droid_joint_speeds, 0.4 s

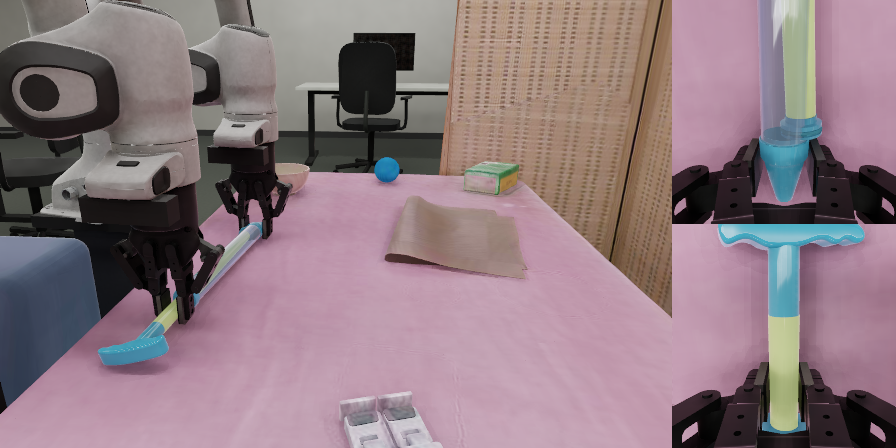R joints 18 5 4 -170 -2 175 68, 287 -132 25, 0 0 -100, -100 -1 0, 17. L joints -9 6 -4 -171 8 176 26, 296 170 20, -1 0 -100, -100 3 1, 29. Camera 555 -628 313, -14 94 -33, 99 15 0

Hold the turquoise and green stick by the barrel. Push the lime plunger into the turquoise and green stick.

[0.02, 0.00, -0.02, -0.01, -0.02, 0.03, 0.04, 0.48, 0.01, -0.01, -0.03, 0.00, -0.02, -0.01, 0.01, 0.41]
